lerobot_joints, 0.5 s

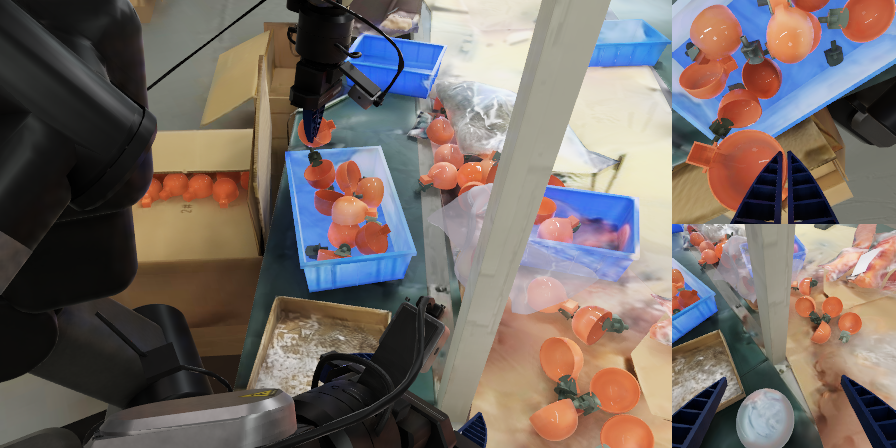R joints 47 -37 -46 -125 75 -59 33, 241 -405 259, 74 33 -59, 41 -91 0, 102. L joints -96 53 -98 -84 -71 -73 -85, 382 164 192, -16 0 -99, -77 -62 13, 4. Camera 14 -645 774, 34 66 -67, 89 -46 0
{"right_j1.pos": 46.7, "right_j2.pos": -36.6, "right_j3.pos": -46.4, "right_j4.pos": -124.9, "right_j5.pos": 75.4, "right_j6.pos": -58.7, "right_j7.pos": 33.0, "right_grip.pos": 100, "left_j1.pos": -96.5, "left_j2.pos": 53.1, "left_j3.pos": -98.2, "left_j4.pos": -84.3, "left_j5.pos": -71.0, "left_j6.pos": -72.6, "left_j7.pos": -85.0, "left_grip.pos": 4}

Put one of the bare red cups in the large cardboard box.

{"right_j1.pos": 46.7, "right_j2.pos": -36.6, "right_j3.pos": -46.4, "right_j4.pos": -124.9, "right_j5.pos": 75.4, "right_j6.pos": -58.7, "right_j7.pos": 33.0, "right_grip.pos": 100, "left_j1.pos": -93.8, "left_j2.pos": 62.2, "left_j3.pos": -96.9, "left_j4.pos": -94.2, "left_j5.pos": -71.4, "left_j6.pos": -72.4, "left_j7.pos": -79.2, "left_grip.pos": 0}
